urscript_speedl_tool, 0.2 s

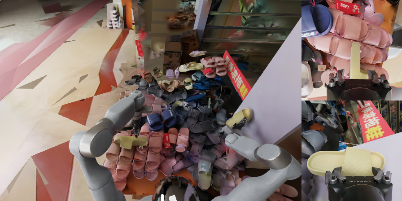R 724 915 673, 61 22 76, 37 -93 -3, 82. L -87 865 518, -4 99 -9, 10 -9 -99, 64. Camera 1263, 1 72 69, 100 -1 0

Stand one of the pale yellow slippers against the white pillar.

speedl(in_tool([0.003, 0.002, 0.002, -0.02, 0.02, 0.01]), a=5) # right
rq_move(137) # right
speedl(in_tool([0.000, 0.000, 0.000, 0.00, 0.00, 0.00]), a=5) # left
rq_move(94) # left
